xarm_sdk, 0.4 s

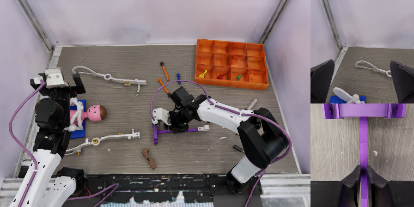R 224 -77 46, -2 49 -87, 100 6 1, 11. L 316 312 329, 98 15 14, 16 -98 -8, 89. Camera -162 -9 962, 49 1 -87, -1 -100 -2
right.set_servo_cartesian([224.0, -76.6, 45.8, 179.4, -29.5, 94.0])
right.set_gripper_position(103)
left.set_servo_cartesian([315.6, 311.8, 328.8, -29.0, -81.0, -142.2])
left.set_gripper_position(850)

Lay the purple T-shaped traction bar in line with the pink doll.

right.set_servo_cartesian([269.5, -41.2, 60.5, 179.7, -29.3, 94.9])
right.set_gripper_position(0)
left.set_servo_cartesian([315.6, 311.8, 329.0, -28.9, -81.0, -142.3])
